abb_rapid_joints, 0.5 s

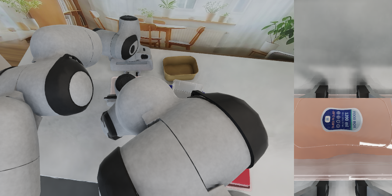R joints 46 42 -11 -117 5 171 68, 519 124 12, 24 4 -97, 19 -98 0, 32. L joints 10 59 -21 -76 17 119 21, 682 153 14, -22 -4 -97, 19 -98 0, 34. Camera 137 2 768, 49 7 -87, 16 -99 1
T_ROB_R: MoveAbsJ [46.3,41.5,-11.2,-116.8,4.7,170.5,68.2], vmax, fine, tool0;
T_ROB_R: g_MoveTo 31.8;
T_ROB_L: MoveAbsJ [10.2,58.9,-20.7,-76.4,16.6,119.1,21.1], vmax, fine, tool0;
T_ROB_L: g_MoveTo 34.0;

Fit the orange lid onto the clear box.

T_ROB_R: MoveAbsJ [46.3,40.3,-11.7,-116.9,4.6,169.9,68.1], vmax, fine, tool0;
T_ROB_R: g_MoveTo 34.7;
T_ROB_L: MoveAbsJ [10.6,56.9,-21.1,-78.3,16.0,117.7,21.2], vmax, fine, tool0;
T_ROB_L: g_MoveTo 35.0;
